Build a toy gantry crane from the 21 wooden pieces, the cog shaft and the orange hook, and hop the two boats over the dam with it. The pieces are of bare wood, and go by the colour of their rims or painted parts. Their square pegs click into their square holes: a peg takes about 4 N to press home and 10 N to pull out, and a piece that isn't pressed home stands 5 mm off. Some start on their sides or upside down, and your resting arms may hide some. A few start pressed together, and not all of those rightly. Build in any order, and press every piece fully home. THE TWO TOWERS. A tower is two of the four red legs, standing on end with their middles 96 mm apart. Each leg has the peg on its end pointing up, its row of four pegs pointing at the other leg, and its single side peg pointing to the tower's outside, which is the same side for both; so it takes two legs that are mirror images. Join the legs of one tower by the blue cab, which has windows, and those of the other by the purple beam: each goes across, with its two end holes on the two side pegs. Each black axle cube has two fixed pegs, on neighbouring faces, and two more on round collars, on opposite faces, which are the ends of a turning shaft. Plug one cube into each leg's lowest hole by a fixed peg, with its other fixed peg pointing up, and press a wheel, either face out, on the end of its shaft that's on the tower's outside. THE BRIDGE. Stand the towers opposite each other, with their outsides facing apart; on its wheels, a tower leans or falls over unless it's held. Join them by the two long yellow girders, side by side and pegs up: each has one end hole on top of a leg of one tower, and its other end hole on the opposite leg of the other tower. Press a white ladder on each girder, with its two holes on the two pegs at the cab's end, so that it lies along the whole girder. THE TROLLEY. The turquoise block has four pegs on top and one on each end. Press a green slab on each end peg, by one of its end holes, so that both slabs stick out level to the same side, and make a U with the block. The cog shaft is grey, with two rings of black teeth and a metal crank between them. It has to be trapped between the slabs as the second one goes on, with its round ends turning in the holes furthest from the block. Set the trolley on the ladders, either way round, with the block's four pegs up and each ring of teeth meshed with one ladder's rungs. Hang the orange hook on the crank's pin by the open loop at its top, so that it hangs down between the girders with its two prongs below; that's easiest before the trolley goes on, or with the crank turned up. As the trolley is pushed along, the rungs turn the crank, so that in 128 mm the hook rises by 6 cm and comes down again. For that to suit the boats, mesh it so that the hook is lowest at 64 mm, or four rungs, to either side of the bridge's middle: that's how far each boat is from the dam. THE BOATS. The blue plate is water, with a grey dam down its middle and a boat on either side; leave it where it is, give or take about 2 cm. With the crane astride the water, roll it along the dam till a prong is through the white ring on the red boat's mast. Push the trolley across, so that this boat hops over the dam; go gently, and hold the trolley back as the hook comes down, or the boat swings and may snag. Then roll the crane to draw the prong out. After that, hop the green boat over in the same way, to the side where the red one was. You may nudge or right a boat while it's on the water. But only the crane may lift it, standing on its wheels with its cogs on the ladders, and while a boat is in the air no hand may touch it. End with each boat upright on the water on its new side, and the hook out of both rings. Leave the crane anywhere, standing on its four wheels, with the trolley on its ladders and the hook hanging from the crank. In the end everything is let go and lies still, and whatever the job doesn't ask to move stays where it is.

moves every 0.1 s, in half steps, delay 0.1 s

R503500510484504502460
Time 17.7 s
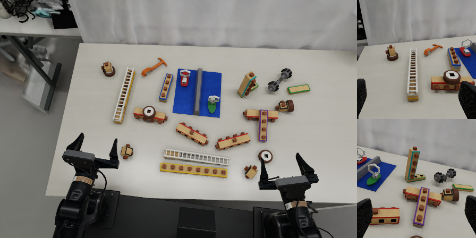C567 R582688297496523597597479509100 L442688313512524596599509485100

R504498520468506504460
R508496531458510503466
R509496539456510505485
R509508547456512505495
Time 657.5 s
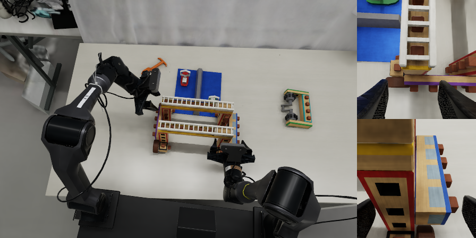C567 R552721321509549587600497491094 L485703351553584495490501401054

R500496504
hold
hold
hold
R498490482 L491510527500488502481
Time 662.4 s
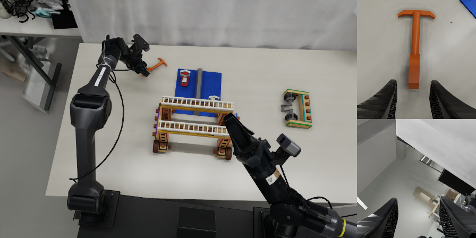C567 R528621304444462574523579557044 L468723404529591530567503425036

R461518547523508451500
R468526552519508452500
R473530549513508456500
R478532541508506463500
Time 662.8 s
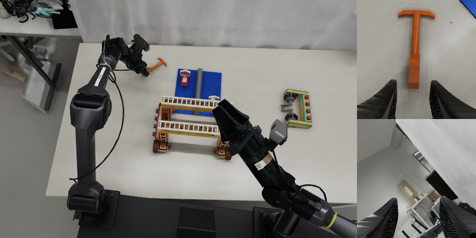C567 R524624312440469574545563563044 L468723404529591530567503425036

R486528534505506471500
R489524529503504475500
R491522525504504479500
R490522521502502482500
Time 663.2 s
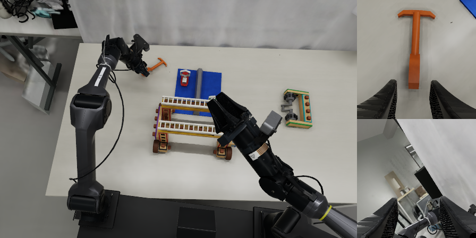C567 R524627317440473575554555563044 L468723404529591530567503425036

R492522519500502484500
R492520519500502484500
R492520519500502484500
R492520519500502486500
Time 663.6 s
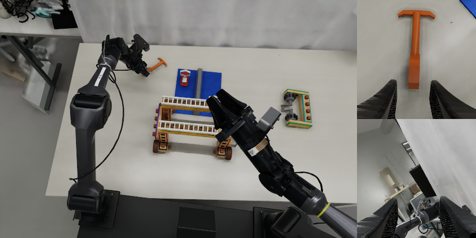C567 R524628320440476576559551563044 L468723404529591530567503425036

R491518513499500488500
R491514507497500492500
R491512505497500494500
R491512505497500494500
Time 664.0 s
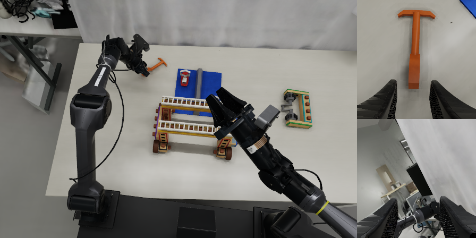C567 R524629321440477577561549562044 L468723404529591530567503425036

R490512503497498494500
R490512503497498494500
R490510501
R494506501
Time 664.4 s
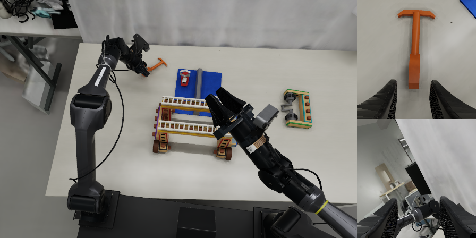C567 R524630322440479577562549562044 L468723404529591530567503425036

R496502500
hold
hold
hold
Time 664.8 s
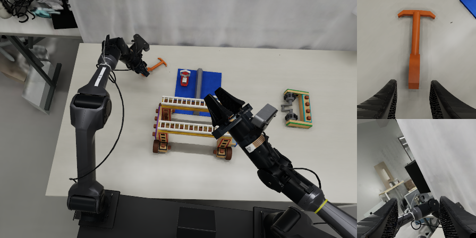C567 R523631322439480577562548562044 L468723404529591530567503425036

R509516525502506486500
R518530550505512471500
R515528545503510475500
R522532548501512474500
R530536555501514470500
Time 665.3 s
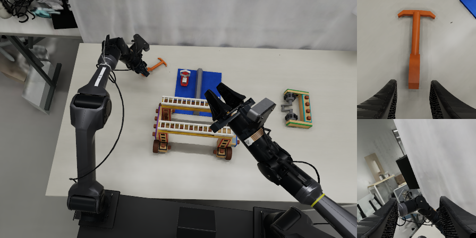C567 R525635329441487579571538559044 L468723404529591530567503425036

R530530549499512474500
R536534548499514472500
R540536552497514472500
R540534550497514474500
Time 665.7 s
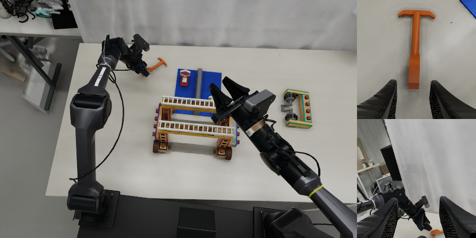C567 R530640336445495583580527554044 L468723404529591530567503425036

R546536549497514472500
R552538550497516472500
R552536546497514474500
R558536546495514474500
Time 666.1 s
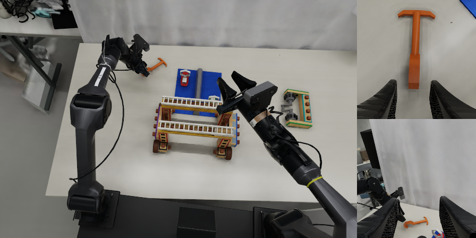C567 R538648346453507588588512546044 L468723404529591530567503425036

R562536545495516474500
R559534540493516477500
R563534537493516477500
R569534538493516475500
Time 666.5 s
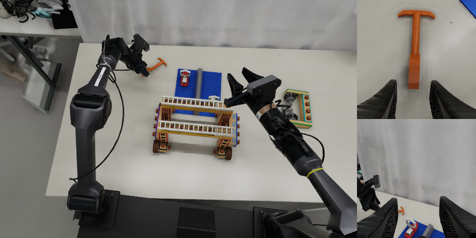C567 R546653352460515591592502540044 L468723404529591530567503425036

R564532535495514476500
R568532532493514477500
R574532530493516477500
R569528526494514479500
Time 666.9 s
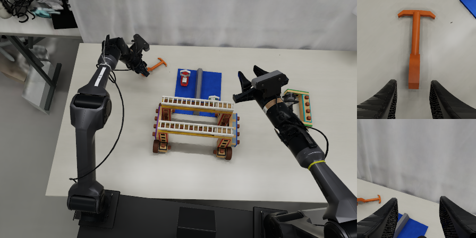C567 R557659357470523593594489533044 L468723404529591530567503425036

R573530524492516481500
R577530523492516479500
R573528520492516481500
R576528517492516481500
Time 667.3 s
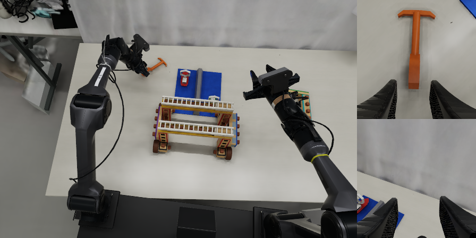C567 R569664362481531593594478526044 L468723404529591530567503425036

R580528517492516479500
R576524513492514481500
R580524511492514479500
R584524509492516481500
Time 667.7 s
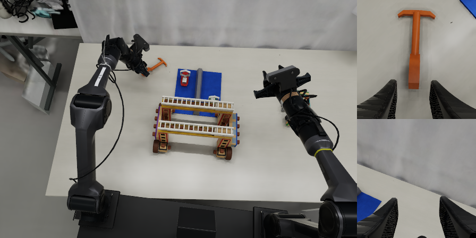C567 R581669364492537593593469520044 L468723404529591530567503425036

R579522507492516483500
R581522505490516483500
R585522502490516481500
R581520501490514483500
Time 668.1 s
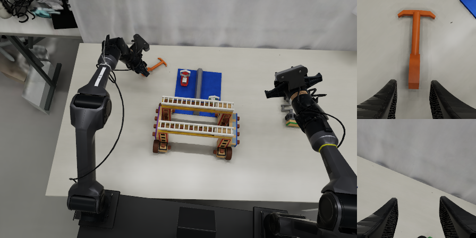C567 R595674366505542590590458515044 L468723404529591530567503425036

R582520497490516483500
R586520494490516483500
R580516495490516483500
R583516490490516483500
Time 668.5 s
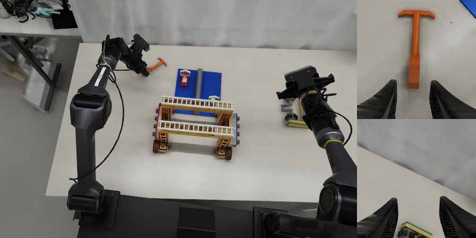C567 R608677366516546587586450510044 L468723404529591530567503425036

R587516488490516481500
R581516487490514483500
R583518484490514485500
R585520482490514485500
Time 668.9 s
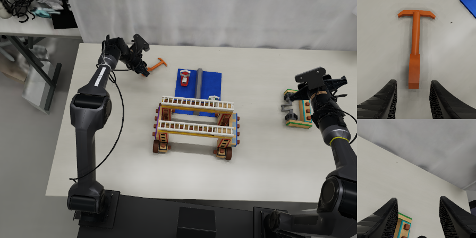C567 R619680364526549583582443508044 L468723404529591530567503425036

R579520483490514487500
R566538480492512499500
R556556479493512513500
R544556481496510519500
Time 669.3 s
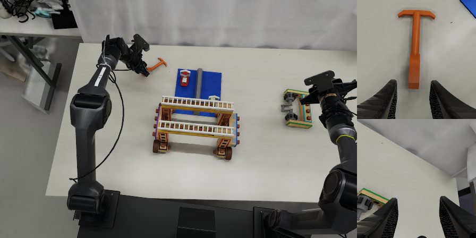C567 R633686362534553578580440506044 L468723404529591530567503425036

R528568479497508529500
R517578476496508537500
R510568479498506534500
R507570475496508539500
